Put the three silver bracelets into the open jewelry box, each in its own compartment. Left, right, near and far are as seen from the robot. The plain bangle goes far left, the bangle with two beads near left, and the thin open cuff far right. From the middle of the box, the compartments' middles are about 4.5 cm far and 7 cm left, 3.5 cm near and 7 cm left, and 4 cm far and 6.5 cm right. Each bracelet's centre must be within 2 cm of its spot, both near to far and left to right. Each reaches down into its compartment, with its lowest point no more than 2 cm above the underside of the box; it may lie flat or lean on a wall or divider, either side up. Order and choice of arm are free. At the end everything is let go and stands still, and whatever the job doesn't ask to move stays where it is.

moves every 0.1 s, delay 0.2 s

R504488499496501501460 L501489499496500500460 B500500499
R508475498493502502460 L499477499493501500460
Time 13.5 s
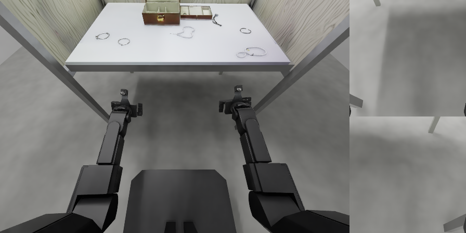C560 R576627351510553584598482500099e582605234 L439632348492556583599513501099e433606232

R514450501493502503460 L501454502493502499460
R522436503491503503463 L499440505491502500463
R525428505492504503479 L496430509493502501479
R522431504492503503493 L496431507493502501493
R520435502491503503500 L498437504491502500500
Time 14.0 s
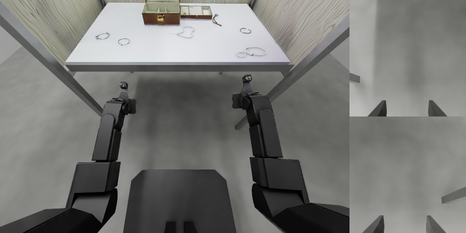C560 R581612347510574567599488499026e588601241 L442620345496576565599510495027e430604238

R521436502491503503500 L497438504491501500500
R521436502491503503500 L496437504491501501500
R523438500489501499500e642352537 L497439503491501500500
R536445495482502494500e612342532 L479446493485503512500e366339568
R539446497479503497500e568353527 L481445489481503510500e414339561
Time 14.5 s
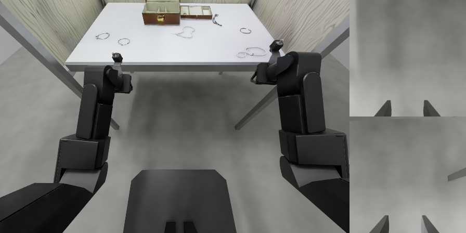C560 R588584347502585552600499496027e610578258 L448594346507586550599498489028e416585259

R543458508483505497500e533395519 L490448491483502507500e456368546
R548475517488507497500 L489452497489501507500e481400530
R534495517488505502500 L493464501493501504500
R522500511492503501500 L498483500495500502500
R521493512495504501500 L498488504495499501500e502472508
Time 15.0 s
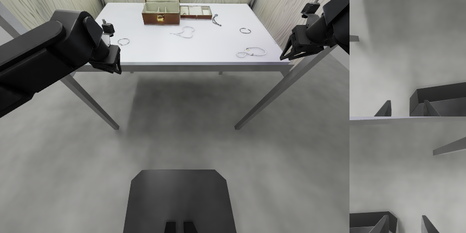C560 R602567350503596527600498495027e635531268 L446572343503596527599502483028e387534280

R517495510495503501500e498478508 L500486507495499500500e504470510
R519495511495504500500 L497480514499498502500
R516496509496503501500 L499486509497498500500
R512498508497502502500 L503492507497499500500
R507498507497501501500 L502491507498500501500e506478507
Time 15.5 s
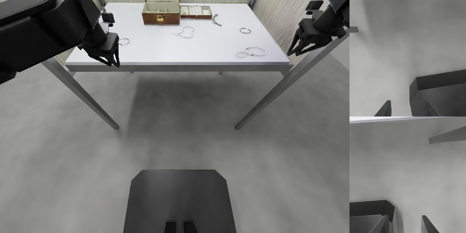C560 R610564355503598519600498492027e634522272 L447568344502598519599501483028e388522284

R505498506e496483506 L502489507e505477506
R505497506498501501500e496482506 L499489508500499501500
R508497505 L501491505498499500500
R509497505498502501500 L501493505498499500500e506482505
R504499504 L501492506e504482503
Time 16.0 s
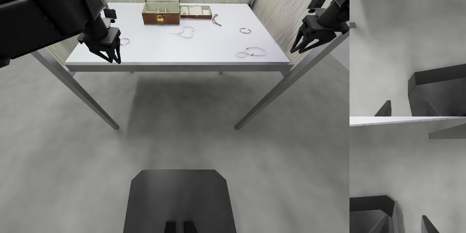C560 R613563357502599515600499492027e633517274 L448566345502599515598501483028e390516286

R500498504e497492504 L496492506
R498499502e498492502 L498496504
R500498501 L498497504
L498497504
L499497503
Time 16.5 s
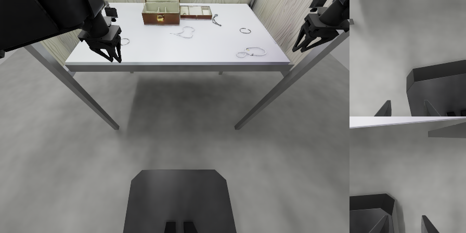C560 R614563358502599514600499492027e632515275 L449565346502599513598500482028e391512287

L500497502
L500497501
L500499501
hold
hold
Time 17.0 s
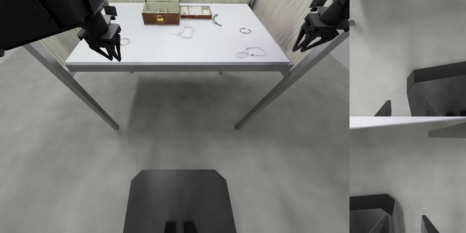C560 R614563358501599514600500491027e632514275 L449564346502599514599500483028e392512288

hold
B505500501
B510499502
B515498503
B519498503
B520497504
B521497504
B521496504
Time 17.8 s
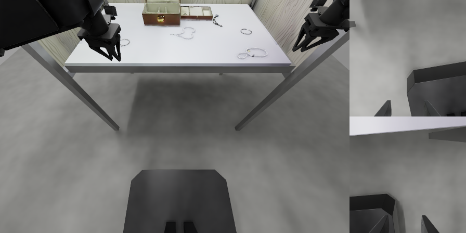C560 R611565361501599514600500492027e629516278 L445566348502599514599500484028e389514289

B521496504
B521496504
B521496504
B520496504
B520496503
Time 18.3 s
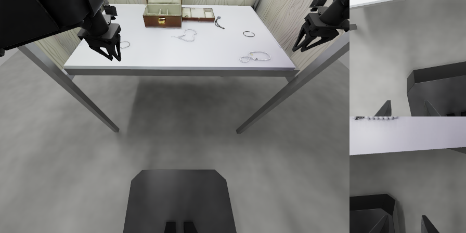C560 R614564361501599514600500491027e633515278 L449565349502599514599500483028e392513290

B520496503
B521497504
B521497504
B521497504
B521496504
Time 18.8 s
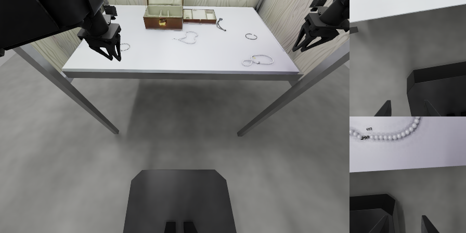C560 R611566356501599514600500492027e629517273 L446567344502599514599500483028e389515284

B521496504
B521496504
B521496504
B520496504
B520496504
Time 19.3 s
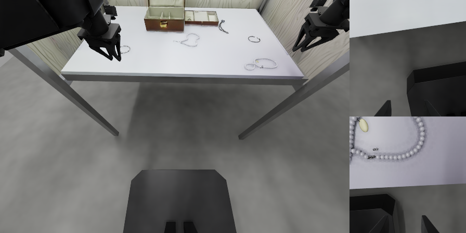C560 R618566357501599514600500491027e636518274 L453567346502599514598500483028e396515287

B520496504
B520496504
B521497503
B521497504
B521497504
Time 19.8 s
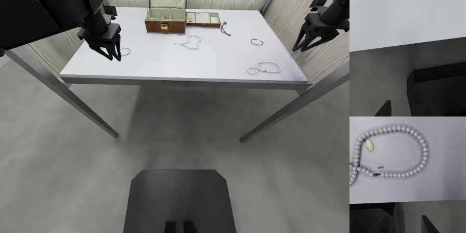C560 R616562363501599514600500492027e635513281 L451563351502599514599500483028e394511292

B521496504
B521496504
B521496504
B521496503
B521496503
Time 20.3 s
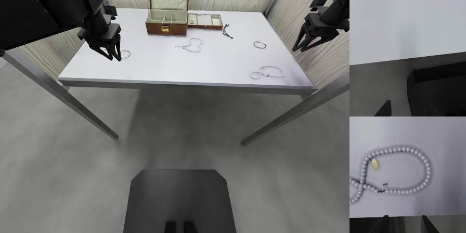C560 R615568360501599514600500492027e634519277 L450569347502599514599500484028e393517287

B520496504
B520496504
B520496504
B521496504
B521496504
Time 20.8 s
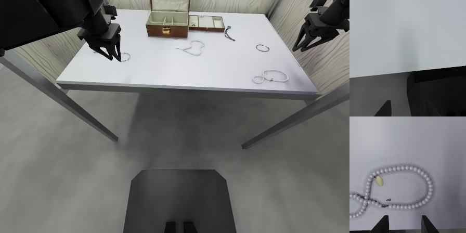C560 R613566364501599514600500492027e632517281 L448567352502599514599500484028e391514292

B521496504
B521497504
B521497504
B520497503
B520496503
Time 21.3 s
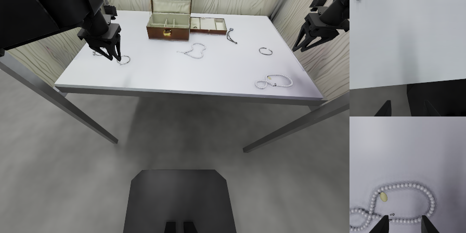C560 R615565357502599514600500490027e632517274 L449566347502599514598500482028e392514289

B520496504
B520496504
B521496504
B521496504
B521496504
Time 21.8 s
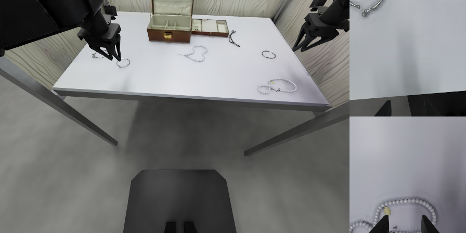C560 R612563359501599514600500491027e630514276 L447564348502599514599500483028e390511289

B521496504
B521496504
B521496504
B521496503
B520496504
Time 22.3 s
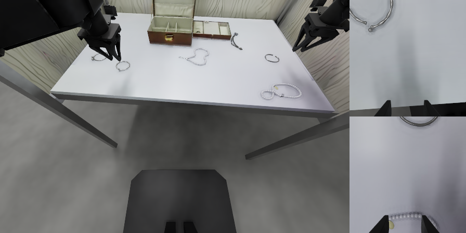C560 R613565359501599514600500491027e630517276 L447566348502599514598500482028e390514289

B520496504
B520496504
B520497504
B521497504
B521497503
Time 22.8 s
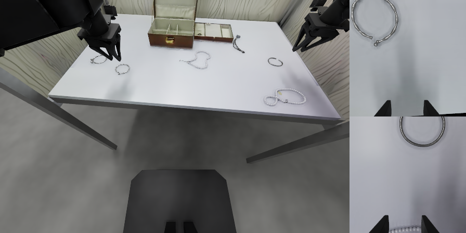C560 R614566358501599514600500491027e632517275 L449567346502599514599500483028e392515287

B521496504
B521496504
B521496504
B521496504
B520496504
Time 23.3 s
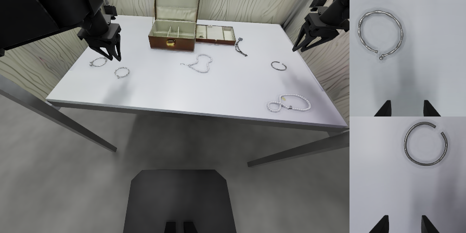C560 R611562359501599514600500491027e629513275 L446563348502599514598500483028e388511289

B520496503
B520496503
B520496504
B516497503
B511498502
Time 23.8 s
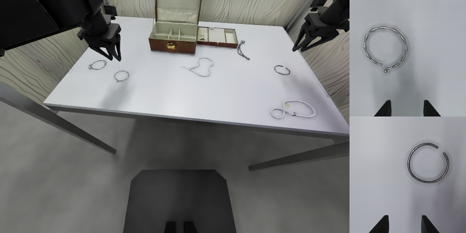C560 R613564362501599514600500492027e632515278 L448565349502599514599500484028e391512289

B506498501
hold
hold
hold
hold
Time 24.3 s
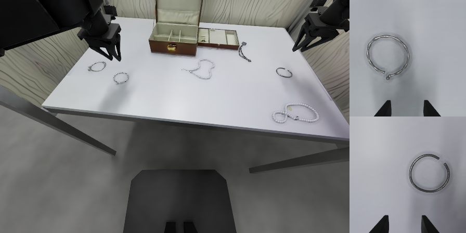C560 R617564357501599514600500491027e634516276 L452565346502599514598500483028e396513288

R502512503497501500500 L501512503497500500500
R503525505495501500500 L502524505494500501500
R502537506492502501500 L503536507491500502500
R502543503490502501500e485504520 L505543505490501502500e518504517
R505541502491502500500e485502519 L504539505491501501500e517499515
R508525500494502498500 L498522504495500503500
R505514503498502500500 L500512506
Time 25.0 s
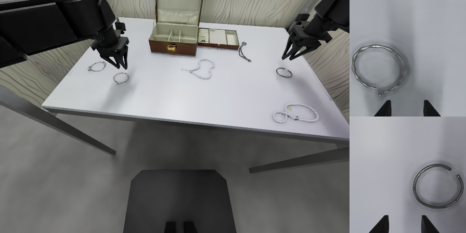C560 R618579360501600502599499490027e630517281 L453581349500600502598500481028e400515292

R502517502 L502513504499500500500
R499516500e494498507 L503514501e509493506
R498518497e494497506 L503516498e508491506
R504514497497499498500 L499511499
R501504502 L502502503
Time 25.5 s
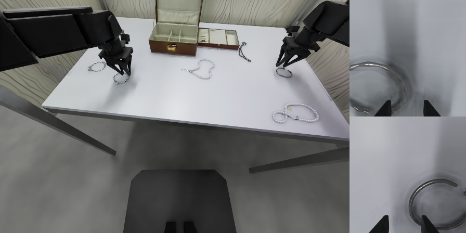C560 R619586360501600500599499488027e628518284 L453588349500600498599500483028e403515295

R499504502 L502504501
R498507500 L503506500e505494504
R499508499e497495504 L503507499e506493504
R498508499e496494504 L501504501
R502504499 L502500503
